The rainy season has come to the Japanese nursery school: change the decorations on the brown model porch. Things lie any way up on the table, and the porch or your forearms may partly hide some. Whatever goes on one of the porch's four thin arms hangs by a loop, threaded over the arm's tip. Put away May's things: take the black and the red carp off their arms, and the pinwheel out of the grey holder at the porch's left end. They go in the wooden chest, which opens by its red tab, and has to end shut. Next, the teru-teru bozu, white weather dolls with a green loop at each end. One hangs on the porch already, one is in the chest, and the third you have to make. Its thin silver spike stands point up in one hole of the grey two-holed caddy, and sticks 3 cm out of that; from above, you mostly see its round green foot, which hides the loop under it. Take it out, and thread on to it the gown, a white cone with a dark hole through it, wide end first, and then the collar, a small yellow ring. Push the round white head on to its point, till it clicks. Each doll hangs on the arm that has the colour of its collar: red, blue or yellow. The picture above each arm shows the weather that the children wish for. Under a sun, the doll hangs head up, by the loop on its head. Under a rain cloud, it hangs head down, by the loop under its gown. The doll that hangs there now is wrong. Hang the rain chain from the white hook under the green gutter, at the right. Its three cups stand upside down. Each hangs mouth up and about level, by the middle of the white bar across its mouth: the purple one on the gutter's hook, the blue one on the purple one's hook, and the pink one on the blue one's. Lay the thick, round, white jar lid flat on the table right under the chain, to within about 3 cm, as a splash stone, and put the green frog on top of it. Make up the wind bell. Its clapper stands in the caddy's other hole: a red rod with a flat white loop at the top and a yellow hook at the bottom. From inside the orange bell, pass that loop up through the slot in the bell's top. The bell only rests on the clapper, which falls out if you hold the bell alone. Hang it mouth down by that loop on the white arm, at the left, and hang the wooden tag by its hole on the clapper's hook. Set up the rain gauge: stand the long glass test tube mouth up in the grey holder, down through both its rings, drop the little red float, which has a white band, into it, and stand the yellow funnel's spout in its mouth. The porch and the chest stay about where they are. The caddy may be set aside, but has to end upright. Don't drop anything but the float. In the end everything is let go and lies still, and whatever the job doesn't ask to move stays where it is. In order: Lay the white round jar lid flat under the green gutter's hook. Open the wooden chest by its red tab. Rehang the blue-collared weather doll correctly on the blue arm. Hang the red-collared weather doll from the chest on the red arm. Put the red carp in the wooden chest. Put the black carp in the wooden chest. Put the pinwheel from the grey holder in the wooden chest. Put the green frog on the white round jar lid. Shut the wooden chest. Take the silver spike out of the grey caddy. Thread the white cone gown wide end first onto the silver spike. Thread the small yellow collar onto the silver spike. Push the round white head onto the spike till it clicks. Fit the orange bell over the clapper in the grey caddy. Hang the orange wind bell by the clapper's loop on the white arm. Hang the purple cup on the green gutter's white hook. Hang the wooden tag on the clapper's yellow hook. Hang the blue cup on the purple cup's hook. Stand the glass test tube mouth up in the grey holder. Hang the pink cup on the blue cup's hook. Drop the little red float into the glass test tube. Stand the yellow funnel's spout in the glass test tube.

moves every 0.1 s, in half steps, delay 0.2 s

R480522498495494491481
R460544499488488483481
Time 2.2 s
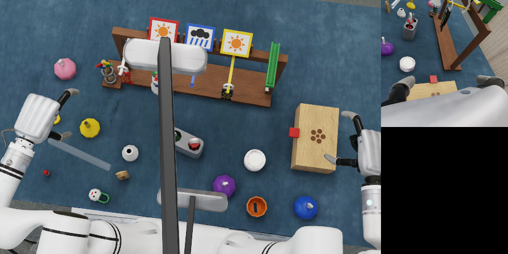C575 R587779319435557550534462586098e617713242 L424778333562574528520451585095e380708267

R449548498486488485494
R451548498486488485500
R449552496484488484500
R453548495486488485500
R451548496486488485500
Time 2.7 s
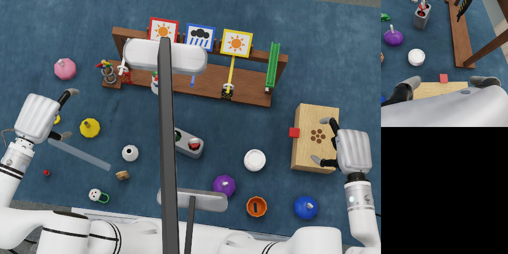C575 R576791319442573536518468593081e617717245 L424778333562574528520451585095e380708267

R449552496486486483500
R449548496486486487500
R453550495486488485500
R449552496484488484500
R449548496484488486500
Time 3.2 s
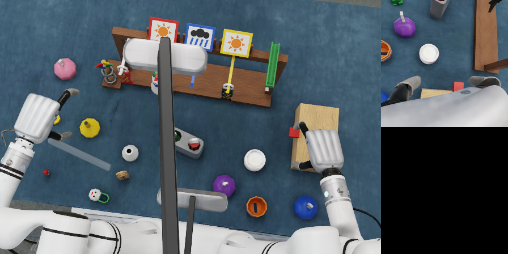C575 R565804318452585521502477597081e616724252 L424778333562574528520451585095e380708267

R449546498486488485500
R451546498486488485500
R451542496489488489500
R470526497493492495500
R478522499493494495500
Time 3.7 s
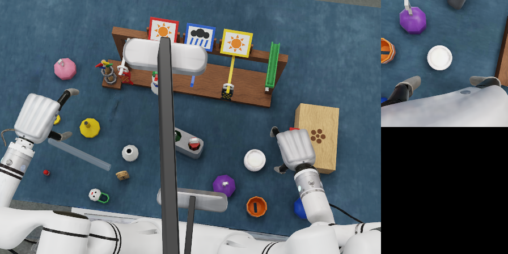C575 R553816317465593505488490599081e612733261 L424778333562574528520451585095e380708267

R480524500493494491500
R476520501493494493500
R482516500495496494500
R486514500498498496500
R488512499498498496500
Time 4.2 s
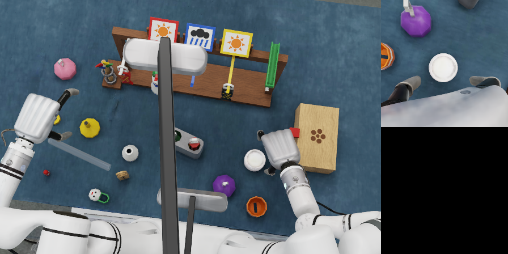C575 R548821316470596498482497598081e608737267 L424778333562574528520451585095e380708267

R490510501498498496500
R490510503498498496500
R490510501498496496500
R492508501
R496504500
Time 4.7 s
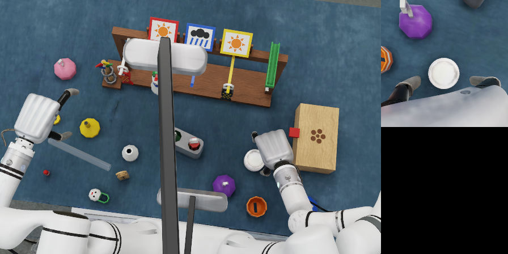C575 R546824316474596495480500598081e606739270 L424778333562574528520451585095e380708267

hold
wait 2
R498514498498500498491
R498524496498500498491
R496524496
R497520494
